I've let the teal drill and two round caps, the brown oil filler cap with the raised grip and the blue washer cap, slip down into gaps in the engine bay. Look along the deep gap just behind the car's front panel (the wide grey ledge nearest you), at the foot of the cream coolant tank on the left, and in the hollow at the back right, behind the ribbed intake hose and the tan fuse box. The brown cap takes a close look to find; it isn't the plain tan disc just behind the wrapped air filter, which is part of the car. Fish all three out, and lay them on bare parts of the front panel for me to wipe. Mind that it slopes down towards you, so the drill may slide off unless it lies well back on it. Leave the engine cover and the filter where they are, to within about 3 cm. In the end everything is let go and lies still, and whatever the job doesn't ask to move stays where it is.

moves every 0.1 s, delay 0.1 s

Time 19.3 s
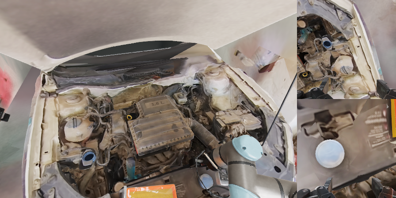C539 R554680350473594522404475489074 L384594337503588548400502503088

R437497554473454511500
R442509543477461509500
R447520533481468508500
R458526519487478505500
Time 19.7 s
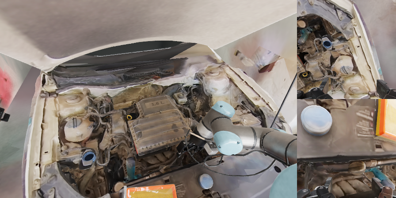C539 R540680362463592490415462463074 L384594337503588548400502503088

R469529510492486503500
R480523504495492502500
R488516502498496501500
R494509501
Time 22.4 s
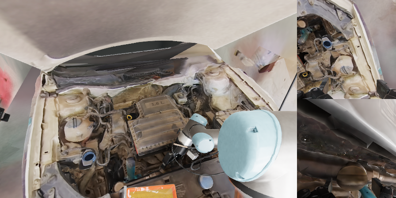C539 R523707360454584471435446446074 L384594337503588548400502503088

R498502497500500500460
R499501498
R499501498500500500460
R499500498500500500460
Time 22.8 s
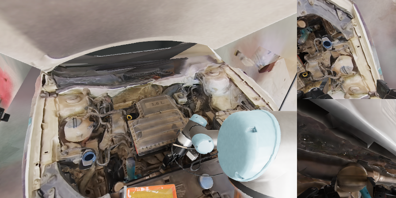C539 R523708359454584471435446446058 L384594337503588548400502503088

R499500498500500500460
R499500498499500500460
hold
hold
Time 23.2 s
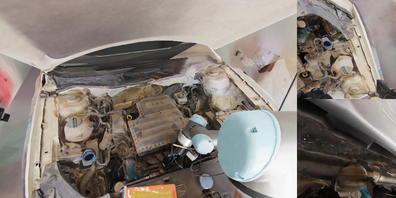C539 R523708359454584471435446446058 L384594337503588548400502503088

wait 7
R502496500
R505491501
R510481505
R515472509
R525456517
R531444521
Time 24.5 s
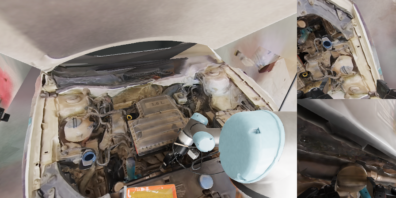C539 R525703360454584470435445447057 L384594337503588548400502503088

R533438519503500497490
R532435516505501494490
R522444503510501486490
R512453492513502479490
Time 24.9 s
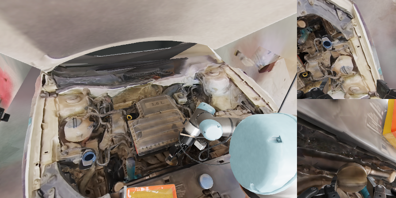C539 R532689364456586472434449446057 L384594337503588548400502503088

R501465476519503472490
R493474463523504466490
R497480449530507469490
R504483439535509474490
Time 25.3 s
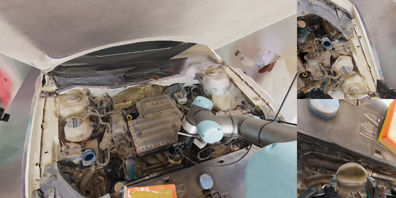C539 R532682357479597487423475441057 L384594337503588548400502503088

R520485432539512489490
R534487427542513502490
R541494431540511510490
R543500436537510514490
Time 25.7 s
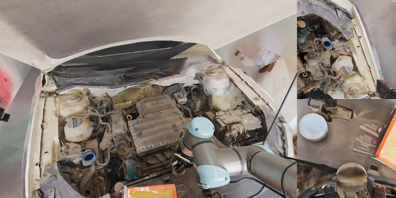C539 R537679341487597520416500446057 L384594337503588548400502503088

R535514451529507513490
R526527464522505510490
R516531479515503507490
R509531489509502504490
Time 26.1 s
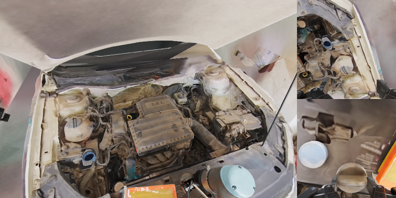C539 R545683330479588543413504451057 L384594337503588548400502503088

R504527495505501502490
R502523499
R501516501
R501510501
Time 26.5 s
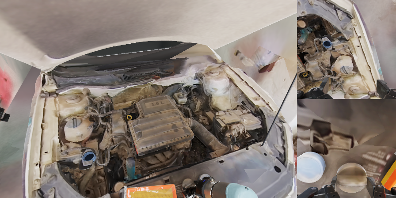C539 R546689329478586547413504452057 L384594337503588548400502503088

R501505501
R501502501
hold
hold
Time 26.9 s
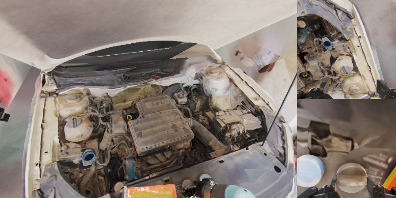C539 R546691329478586547413504452057 L384594337503588548400502503088

hold
hold
hold
R500500501500500500515
R500500500500500500515
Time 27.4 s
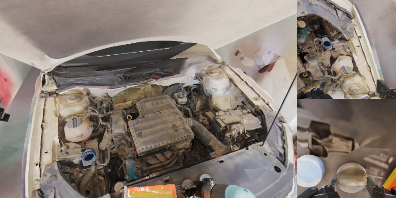C539 R546691329478585547412504452057 L384594337503588548400502503088

R500500500500500500515
R500500500500500500515
R500494500500500500515
R501488499
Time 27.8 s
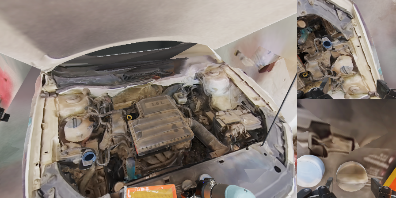C539 R546691329478585547412504452072 L384594337503588548400502503088

R499472497
R498459496500501500500
R487450498499505499500
R476445500499508499500
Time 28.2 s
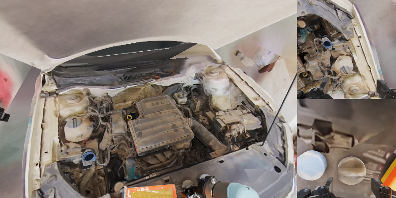C539 R546685329479585547412504452072 L384594337503588548400502503088

R455453506498514498500
R437461511498519498500
R420472517498523498500
R408481521498526497500
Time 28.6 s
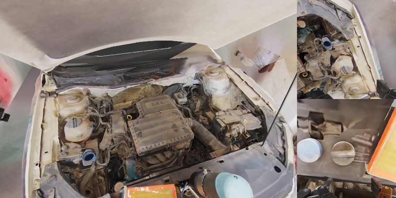C539 R535673331486587547407505463072 L384594337503588548400502503088

R400488523498528497500
R396493524498529497500
R394497525498529497500
R394500525498529496500
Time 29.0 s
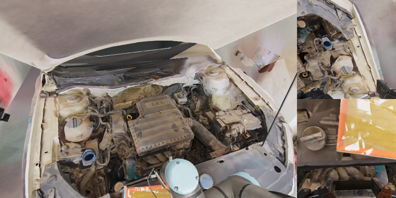C539 R512670337499588547401506486072 L384594337503588548400502503088

R394504525497529496500
R395508525497529496500
R402518527497528496500
R410528529498527497500
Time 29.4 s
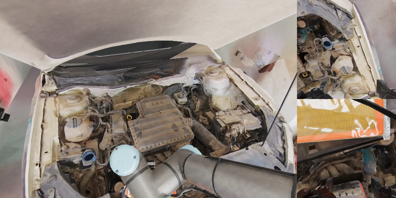C539 R487671344513589543401509510072 L384594337503588548400502503088

R430544532498522497500
R448558535499518498500
R471564533499512498500
R487565531499508499500
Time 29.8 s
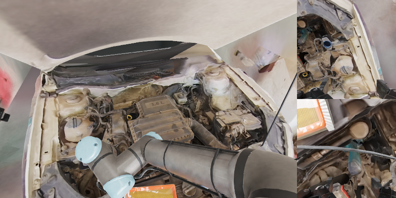C539 R471681353522590538405512528072 L384594337503588548400502503088

R498555524499505499500
R504545520
R504530513
R503519508
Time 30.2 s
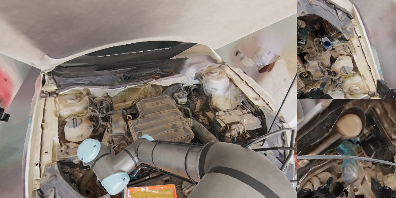C539 R470694358524590537406512531072 L384594337503588548400502503088

R502510504
R501505502
R500503501
hold
